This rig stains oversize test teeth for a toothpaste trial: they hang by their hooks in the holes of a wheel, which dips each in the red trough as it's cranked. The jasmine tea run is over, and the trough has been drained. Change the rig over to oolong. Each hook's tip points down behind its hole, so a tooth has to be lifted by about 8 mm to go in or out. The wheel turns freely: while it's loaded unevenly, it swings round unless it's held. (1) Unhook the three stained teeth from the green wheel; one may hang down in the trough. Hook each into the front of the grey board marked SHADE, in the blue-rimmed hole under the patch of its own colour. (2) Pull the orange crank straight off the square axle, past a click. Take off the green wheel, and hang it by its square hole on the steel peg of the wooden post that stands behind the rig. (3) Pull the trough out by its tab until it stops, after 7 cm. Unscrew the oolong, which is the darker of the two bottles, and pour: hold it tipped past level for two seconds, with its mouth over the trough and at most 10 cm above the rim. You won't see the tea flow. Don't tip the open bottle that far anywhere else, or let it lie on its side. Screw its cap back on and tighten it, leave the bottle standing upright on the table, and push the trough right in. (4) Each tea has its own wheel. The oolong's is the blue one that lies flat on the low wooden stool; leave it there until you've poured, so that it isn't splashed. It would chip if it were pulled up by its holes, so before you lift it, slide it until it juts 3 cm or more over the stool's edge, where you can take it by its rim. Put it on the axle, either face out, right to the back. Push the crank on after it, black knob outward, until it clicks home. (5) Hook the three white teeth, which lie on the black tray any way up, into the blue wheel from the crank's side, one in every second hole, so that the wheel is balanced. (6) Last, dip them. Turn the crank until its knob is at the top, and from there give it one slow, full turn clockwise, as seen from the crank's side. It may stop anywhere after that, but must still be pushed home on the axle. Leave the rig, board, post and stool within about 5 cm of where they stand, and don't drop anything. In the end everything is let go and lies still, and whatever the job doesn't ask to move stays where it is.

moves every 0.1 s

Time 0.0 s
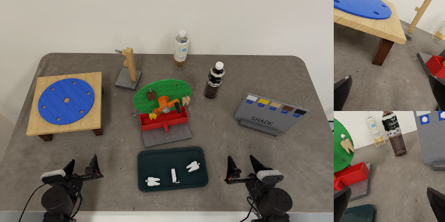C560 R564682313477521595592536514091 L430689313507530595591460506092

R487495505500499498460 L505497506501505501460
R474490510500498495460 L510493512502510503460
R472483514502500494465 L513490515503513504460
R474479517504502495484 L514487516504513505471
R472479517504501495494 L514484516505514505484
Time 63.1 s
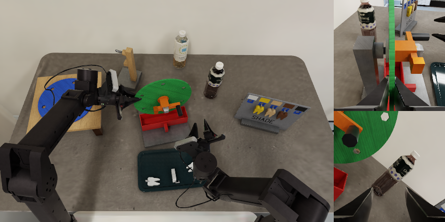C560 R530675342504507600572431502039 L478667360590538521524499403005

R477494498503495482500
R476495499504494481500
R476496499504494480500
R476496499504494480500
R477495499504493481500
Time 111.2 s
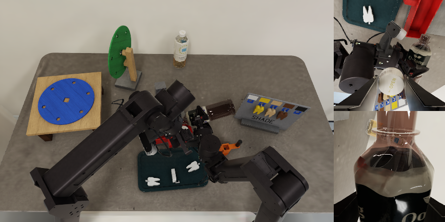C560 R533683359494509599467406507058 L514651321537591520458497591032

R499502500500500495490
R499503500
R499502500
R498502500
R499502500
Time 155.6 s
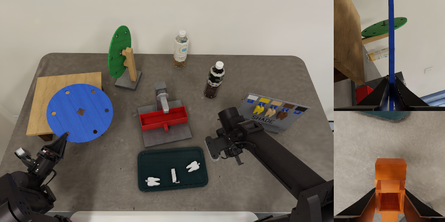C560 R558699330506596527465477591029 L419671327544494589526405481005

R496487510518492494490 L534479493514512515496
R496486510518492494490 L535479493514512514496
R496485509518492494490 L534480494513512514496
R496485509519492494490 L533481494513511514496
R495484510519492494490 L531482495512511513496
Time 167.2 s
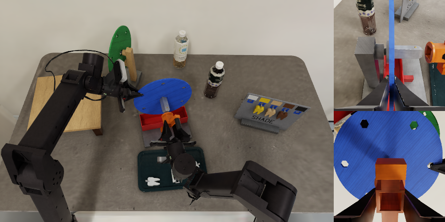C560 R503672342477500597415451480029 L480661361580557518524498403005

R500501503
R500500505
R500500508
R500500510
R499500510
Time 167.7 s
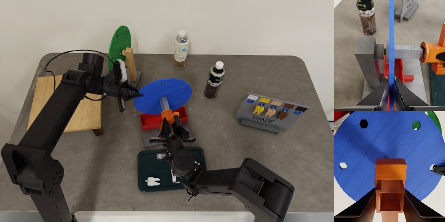C560 R502672345477500597415451480029 L480661361580557518524498403005

R498500510
R499501510
R498501513
R497500515
R496501517
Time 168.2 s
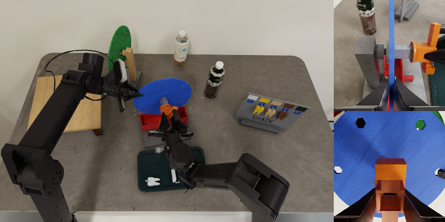C560 R501672350478500598415451481029 L480661361580557518524498403005

R497501516
R498501511
R498501510
R498501510
R498501509
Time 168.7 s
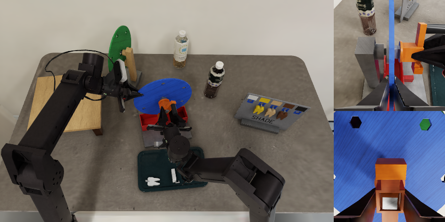C560 R500672356478500598415451481029 L480661361580557518524498403005

R499501507
R499502507
R499502508
R498502508
R499502506
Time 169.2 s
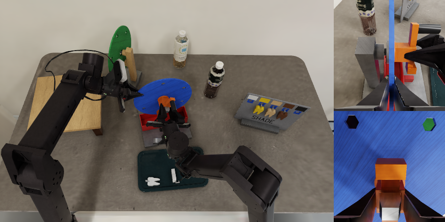C560 R499672359478500598415451481029 L480661361580557518523498403005

R500502503
R500502502
R500502502
R500502502
R500501502
R500502502
R500502502
hold
R499502501
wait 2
R499501501
R499501501
R499501503 L500500502
R499501505 L500500502
R499502504
R499502503
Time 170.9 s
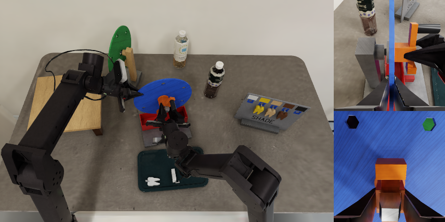C560 R499672359478500598415451481029 L480661361580557519523500403005

R499501502
R499502502
R499502502
R499501502
R499501502
R499502502
R499502502
R499501502
R499501502
R499502502
R499502502
R499501502499499499514 L500500501499499501534
R499501502499499499514 L500500501499499501534
R500501502500500500510 L499502496497499501524
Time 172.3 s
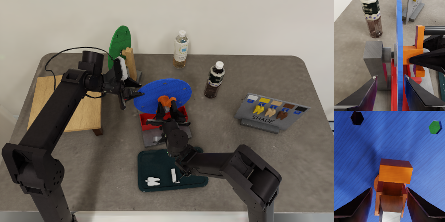C560 R499673360477501597415451481041 L480660364580556522524504403035

L499505491494500500506
L499504492495501500500
R501499499 L500502494497501500500
L501500496
R503499485 L489491495
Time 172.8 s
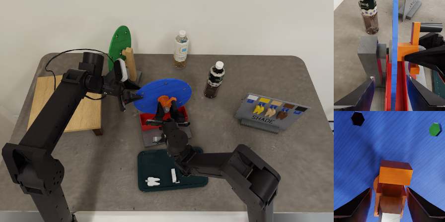C560 R499673359477501597415451480042 L479661362579558519524499403038

R506500471 L476482493
R504499474500500500500 L477482494
R507498474 L489490495
R510499469 L499498496
R507498476 L501499498
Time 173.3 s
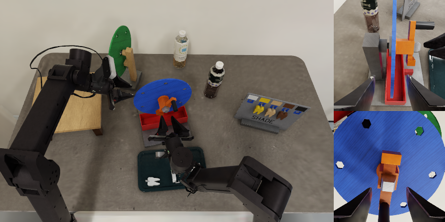C560 R501673345476501597415451480042 L472656360579558520525499403038

R504498491496501518500 L501498499
R503499499492501536500 L501498499
R502500500489500547500
R501500500488500550500
R501500500488500548500 L498506486499498503500
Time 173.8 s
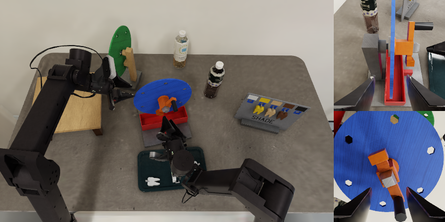C560 R502672344477501597456411490042 L472656359580557519524499403038

R501500500489500544500 L495511473499496506500
R501501500492500535500 L494512475499496507500
R500501500492500535500 L496515477498495508500
R500500500490500540500 L499522474496494509500
R500499500492500532500 L500517480497495508500
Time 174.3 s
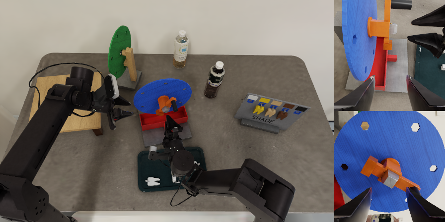C560 R502673344477501597513401504042 L472662345572566520528498404038

R504500497492498520500 L502517483497494508500
R507501494491496511500 L505522479495494509500
R509503493490494508500 L507525474494494509500
R506505495492495504500 L504518483496495507500
R505505494491494504500 L505518484496494507500
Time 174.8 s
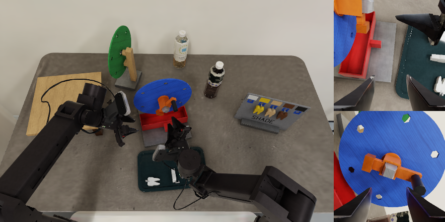C560 R505672341471509595529406517042 L475671333563575518534494406038

R506505491489493506500 L507522481495494509500
R507504490489493507500 L509524477493494509500
R507506490488492507500 L508524477494493509500
R508505489487492507500 L508524477494493509500
R507505489488492507500 L508522479495493509500
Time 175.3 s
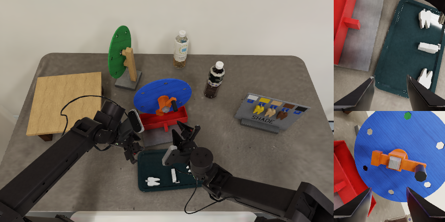C560 R509673336459520589536414536042 L481682320551585512540489409038

R507506489488492506500 L508523479495493509500
R507506489488492506500 L508523478494493509500
R507504489488492507500 L508522480495493509500
R507504488488492507500 L508523479495493509500
R507505488487491507500 L508524478495493509500
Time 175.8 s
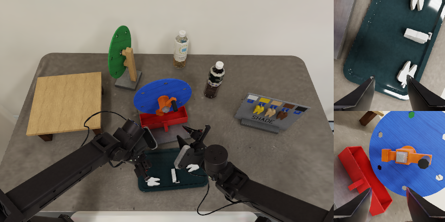C560 R513673332446529579540426554042 L486693308538592506548486413038

R507504488488492506500 L508523479495494509500
R506504487488492507500 L508522479495493509500
R507504487488491507500 L509523478495493509500
R507503488488491507500 L508523479495493509500
R508503485486490508500 L503514490492475505500
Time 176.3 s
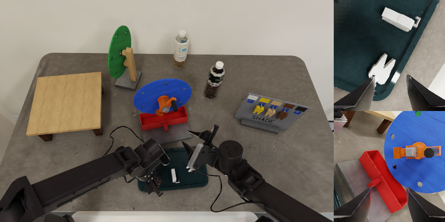C560 R518674327434536566540442571042 L491703296526597498558483420038

R509503482484489509500 L498505500490457502500
R510503481483488510500 L497501505488446501500
R510503480483487510500 L497501504487444501500
R510501480483487510500 L497501504487443501500
R509499480483487511500 L497501504487443501500
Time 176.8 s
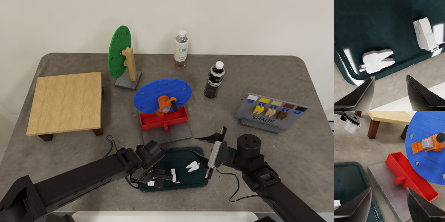C560 R523676320419538544534469589042 L491703295526597498596474490038

R509499481485488510500 L497501504488447501500
R507499482487489509500 L497501504490455502500
R506499485490491507500 L497501503492463502500
R503498490494494505500 L497502503496477502500
R503498492495495504500 L496502504497481502500
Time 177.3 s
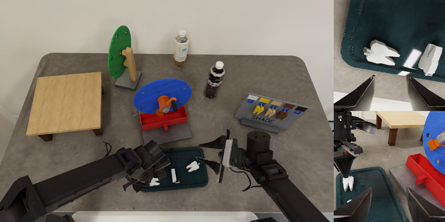C560 R527676314410535528525489596042 L491703295526597498586478546038

R503497493495495504500 L496501504497480501500
R504498492495494504500 L496501503496477501500
R504498491494494505500 L496502503496477502500
R504498490494494505500 L496502503496477502500
R502497493496495504500 L496502503497484502500
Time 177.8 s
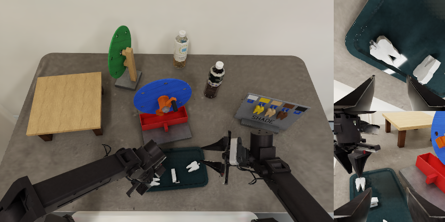C560 R529676311407532519519500598042 L492703295526596498567483572038

R501497495499497502500 L496502504494472502500
R500497497 L496502503490457502500
R500497498 L495502503487447502500
R500497498 L495502503487444502500
R500497498 L495502503492463502500
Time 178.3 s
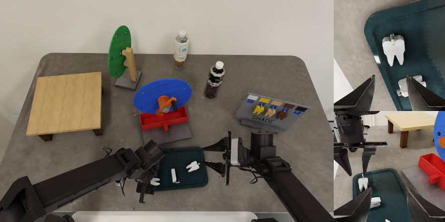C560 R529676311407531517518500598042 L492703295527596498510499599038

R500498499 L495502503497483502500
L495502503500494503500
L495502502501497503500
L495502502501498503500
L494502503502498502500
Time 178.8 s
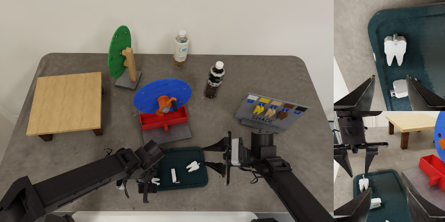C560 R529675310406531517518500598042 L492703296526596499501501600038

L495502502
L497501501
hold
hold
hold
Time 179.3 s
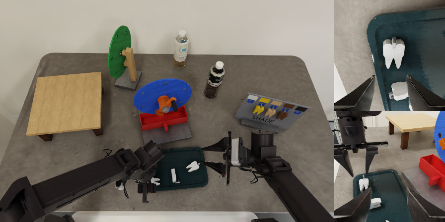C560 R529675311406531517518500598042 L491703296525597500500500600038

L501510502500500500495
L502518503500500500495
L502518503
L504513503
L504512502
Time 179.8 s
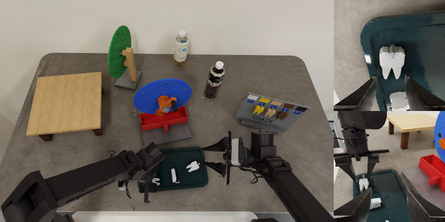C560 R529675311406531517518500598042 L492710297525597500500500600034

L503511501500502500500
L502508500
L502507500
L503508500
L503508500
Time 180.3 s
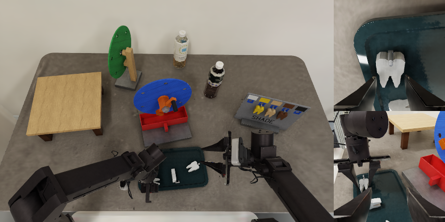C560 R529675311406531517518500598042 L493714298525597500500500600034

L502508499
L502506499
L501503499
hold
hold
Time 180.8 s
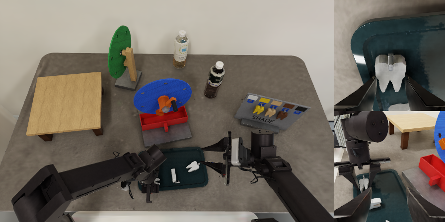C560 R529675311406531517518500598042 L493715298525597500500500600034

hold
L500501499500501500479
L501500499500500500479
L501500500500500500488
L500500500500500500488
L500500500500500500488
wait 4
L500485500
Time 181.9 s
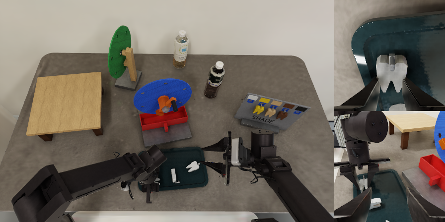C560 R529675311406531517518500598042 L493715297525597500500500600026

L500470500
L500470500
L499486499505521501490
L498498498510541502490
L500499499514553501490
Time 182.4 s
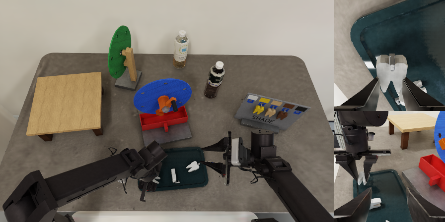C560 R529675311406531517518500598042 L493707297525597500531493595026

L501498500515557500490
L501498501515558500490
L501498501515558500490
L501498501515558500490
L502498500516558500490
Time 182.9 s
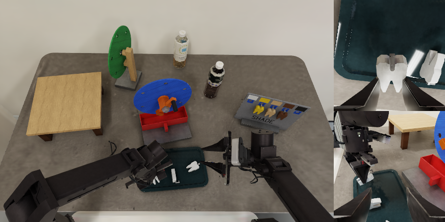C560 R529675311406531517518500598042 L493707297524597499589478540026

L506496503516541496490
L510493506516525491490
L513490509516516488490
L515489510516514488490
L515489510515513488490
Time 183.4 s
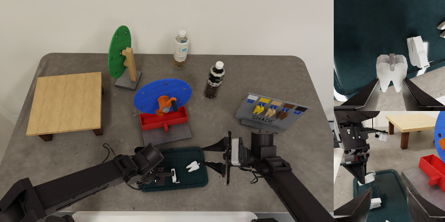C560 R529675311406531517518500598042 L495705299537592509593464490026

L515489510515513487490
L516489510515513487490
L517487509515513486490
L517486509516513486490
L517486509516514486490
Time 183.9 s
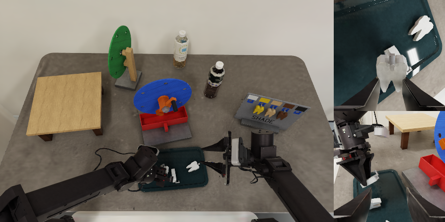C560 R529675311406531517518500598042 L501703301555581519581453464026

L517486509516514486490
L517485508516514486490
L517484507516514486490
L517483508516514486490
L517483508516514486490
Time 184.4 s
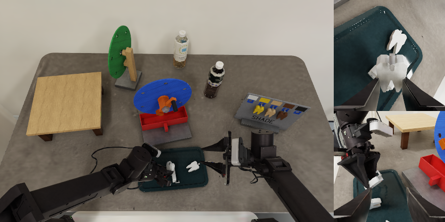C560 R529675311406531517518500598042 L506699304573565522562451439025

L516483506516514485490
L516483506516514485490
L516482506516514485490
L516482506517514486490
L515482504517515486490
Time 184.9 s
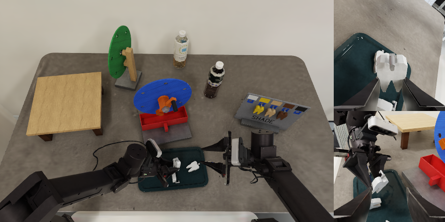C560 R529675311406531517518500598042 L512696307587546517539456419025

L514482504517515486490
L513482504517514485490
L514482504517514485490
L514481503517514485490
L513481503517515486490
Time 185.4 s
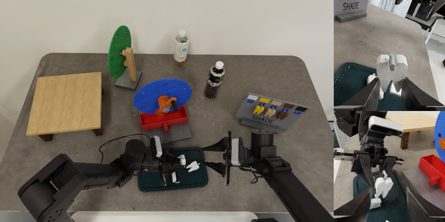C560 R529675311406531517518500598042 L518692309596526506514469406025

L512481503517515486490
L508486501512510490490
L506487499511509491490
L507488500511509491490
L506488501511509491490
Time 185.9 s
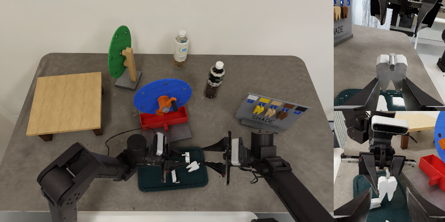C560 R529675311406531517518500598042 L521689311599513496499482402025

L506489500511509491490
L506489500511509491490
L505490500510509492490
L504491500508507494490
L501494498505504496490
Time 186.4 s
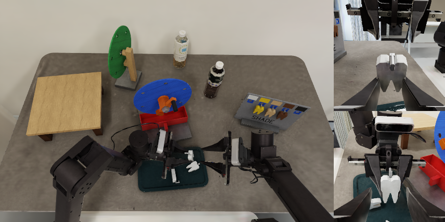C560 R529675311406531517518500598042 L524686312599503486486496401025

L500496497503503497490
L500497498502502498490
L499497498
L499497498
L499497498
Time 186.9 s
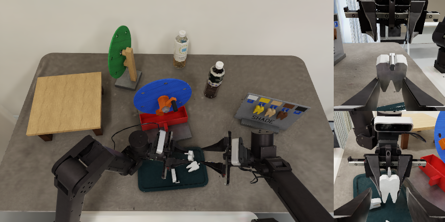C560 R529675311406531517518500598042 L524685312599502485485498401025

L500498499
hold
hold
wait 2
R495503500500499500500
R490505500500498500500
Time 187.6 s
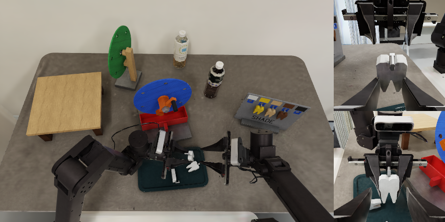C560 R528676310406530515516500599042 L524685311599501484484499401025

R488507501
R489508503500499499500
R493505503
R494504502
R494504502
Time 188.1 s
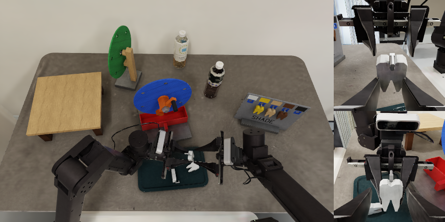C560 R524678311406530513514500599042 L524685311599501484484499401025

R493505502
R493505502
R493504502
R493503502
R496503502
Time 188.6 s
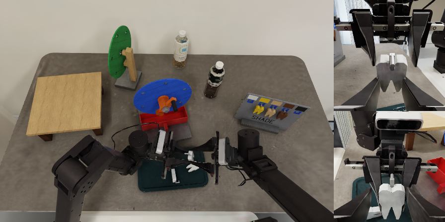C560 R520679311406530513514500599042 L524685311599501484484499401025

R499502502
R500502501
hold
hold
hold
hold
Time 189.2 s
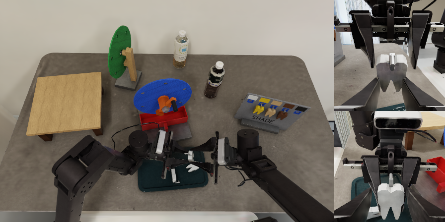C560 R520680311406531514514500599042 L524685311599501484484499401025

hold
R500500500500500500478
R500500500500499500478
R500500500500499500488
R500500499500499500491
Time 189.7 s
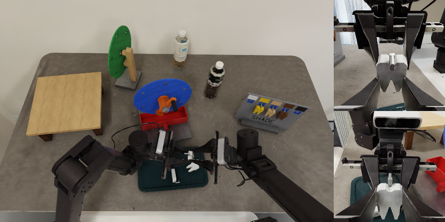C560 R520680312406531514514500599030 L524685311599501484484499401025

R500500499500500500491
R500500499500500500491
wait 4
L500500500500500500514
L500500500500500500514
L500500500500500500510
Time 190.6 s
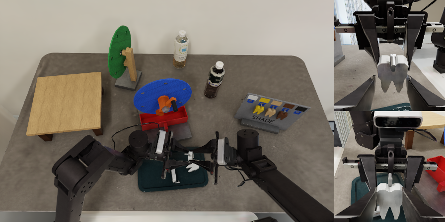C560 R520680311406531514514500599030 L524685311599501484484499401037

hold
hold
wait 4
L485499503
L470498505500499501500
L471498504
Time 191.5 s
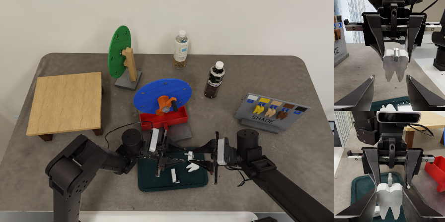C560 R520680311406531514514500599030 L517684314599501486486499401038

R499501508501505501490 L474494505500497502500
R499503515501511502490 L472490509499494504500
R499503518501513502490 L471488511499493504500
R499502520502514502490 L472489512498492505500
R500502520502514502490 L471489512498491505500
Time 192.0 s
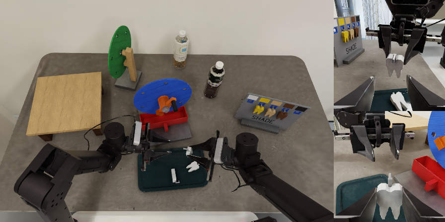C560 R519681317408528528528498596030 L504678319600506498498498400038

R500503521502515502490 L470487514498490505500
R501501514501510501490 L481494508498493504500
R501501514501511501490 L481494508497493505500
R500503516502512502490 L475491512497491505500
R500504520502515502490 L470486517498489505500
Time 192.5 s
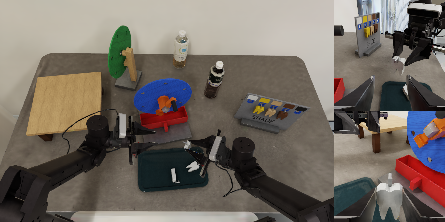C560 R519683323413525543544497590030 L492672326598513513513495401038

R501500515502511501490 L482492510499493504500
R502499514502510501490 L482492510499494504500
R502502516501512502490 L476489515499492505500
R502503518502514502490 L470484519499490506500
R502501515502511502490 L480490512499493505500
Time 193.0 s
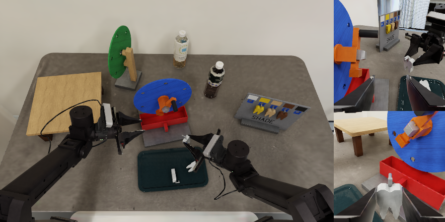C560 R518684329421522557557496582030 L481666333594520526527496404038

R502500516502512502490 L482494515499495505500
R501502518502514502490 L480493522499496506500
R502502519502515502490 L479491523499497506500
R503500521503516503490 L484496525499501506500
R503500523503517503490 L488499530499504507500
